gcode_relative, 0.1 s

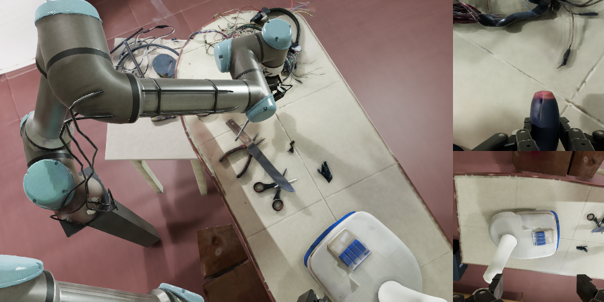R 372 -333 434, 49 -2 -87, 0 100 -2, 87. L 640 227 65, -8 -4 -100, 46 -89 0, 35. Camera 250 -163 1149, 18 27 -95, 83 -55 0

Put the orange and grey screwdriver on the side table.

T2 G91 G1 X-0.3 Y0.0 Z0.1 A0.0 B0.0 C0.0 S0.0
